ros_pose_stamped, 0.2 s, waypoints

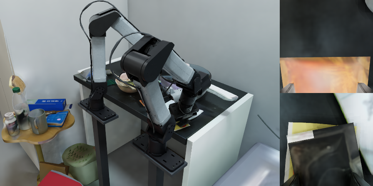R 196 -127 31, 22 35 -91, 94 -34 10, 46. L 216 80 22, 6 14 -99, 94 -33 1, 56. Camera -496 -650 628, 58 65 -49, 74 -67 0
right_pose: {position: {x: 0.1961, y: -0.1266, z: 0.0308}, orientation: {x: -0.793, y: -0.571, z: -0.195, w: 0.079}}
right_gripper: {position: 0.0457}
left_pose: {position: {x: 0.2161, y: 0.0798, z: 0.0218}, orientation: {x: -0.814, y: -0.576, z: -0.062, w: 0.039}}
left_gripper: {position: 0.0561}

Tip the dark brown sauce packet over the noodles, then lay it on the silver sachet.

right_pose: {position: {x: 0.1966, y: -0.1252, z: 0.0322}, orientation: {x: -0.793, y: -0.571, z: -0.198, w: 0.081}}
right_gripper: {position: 0.0405}
left_pose: {position: {x: 0.2120, y: 0.0840, z: 0.0155}, orientation: {x: -0.816, y: -0.571, z: -0.069, w: 0.054}}
left_gripper: {position: 0.0501}
